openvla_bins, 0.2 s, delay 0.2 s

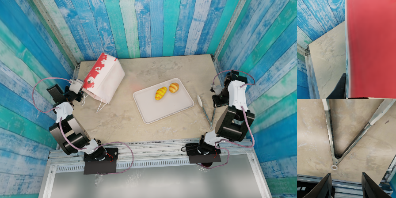R 412 39 939, 2 50 86, 96 -24 12, 33. L -412 -74 971, 23 -54 81, 86 50 9, 3. Camera 980, -2 -49 -87

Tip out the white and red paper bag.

128 128 128 128 128 128 95 128 127 128 130 127 129 0
